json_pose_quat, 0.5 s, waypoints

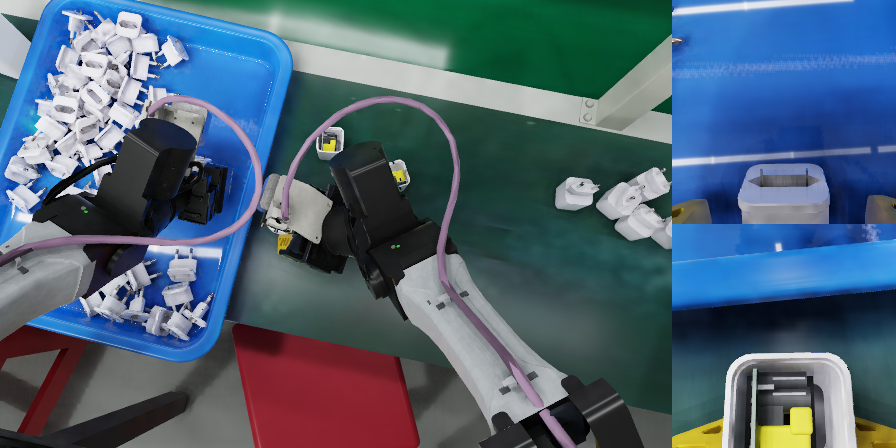R 356 63 20, 7 69 -72, 99 -11 -2, 33. L 402 202 31, 57 -2 -82, -4 -100 -1, 57. Camera 232 -19 771, 18 4 -98, 20 -98 0
{"right": {"position": [0.356, 0.063, 0.020], "rotation": [0.257, -0.692, -0.616, -0.275], "gripper": 0.033}, "left": {"position": [0.402, 0.202, 0.031], "rotation": [0.002, 0.955, -0.021, 0.296], "gripper": 0.057}}

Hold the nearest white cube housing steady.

{"right": {"position": [0.357, 0.063, 0.021], "rotation": [0.258, -0.693, -0.613, -0.279], "gripper": 0.000}, "left": {"position": [0.402, 0.201, 0.018], "rotation": [0.000, 0.957, -0.023, 0.288], "gripper": 0.058}}
